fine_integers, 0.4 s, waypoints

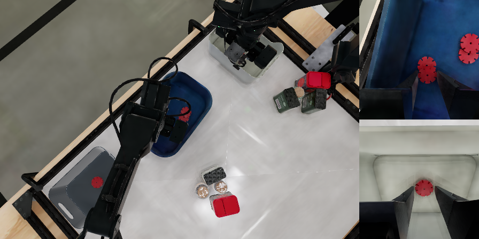R 242 -310 24, -2 0 -100, 100 8 -2, 34. L 265 21 17, 12 -21 -97, -91 -42 -2, 30. Camera 140 48 755, 11 -10 -99, -70 -72 -1
24224,-30962,2437,-21165,-22956,210,3391,26497,2135,1661,25359,-16233,3300,3040

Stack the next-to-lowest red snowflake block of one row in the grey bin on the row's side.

24224,-30962,3437,-21065,-23047,199,4506,26497,2135,3661,26035,-15181,2951,1904
